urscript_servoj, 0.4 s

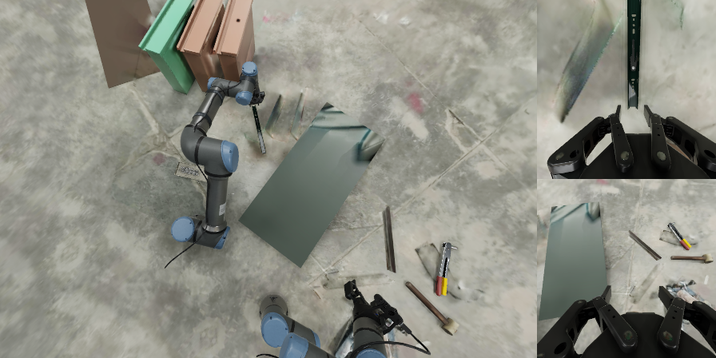R joints -73 -54 -113 -78 81 15, 368 -373 417, 46 -3 -89, -2 -100 2, 87. L joints -59 -142 -57 -71 90 -206, 757 609 43, 0 0 -100, -84 55 0, 46. Camera 304 33 1230, 14 14 -98, 70 -71 0
servoj([-1.2815, -0.9374, -1.9665, -1.3532, 1.4124, 0.2544]) # right
rq_move(1) # right
servoj([-1.0228, -2.4753, -1.0006, -1.2377, 1.5686, -3.5967]) # left
rq_move(120) # left

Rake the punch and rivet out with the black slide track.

servoj([-1.0221, -2.4769, -1.0337, -1.2041, 1.5684, -3.5960]) # left
rq_move(122) # left
